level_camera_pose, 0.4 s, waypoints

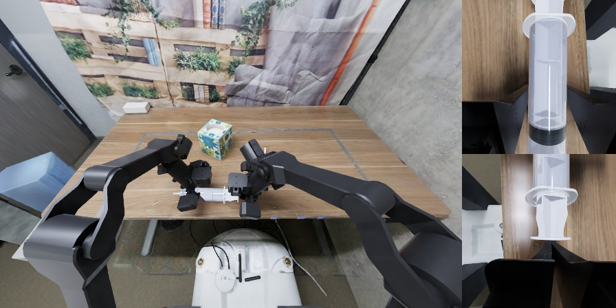R 31 518 277, -35 92 16, 6 -14 99, 0. L -111 527 288, 40 92 -5, -3 -4 -100, 43. Camera 554, -1 73 68, 100 1 0
R508629319465592516506486599000 L472632322540592495497496400043

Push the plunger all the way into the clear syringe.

R500630320464592516505485599000 L472632322540592495497496400000
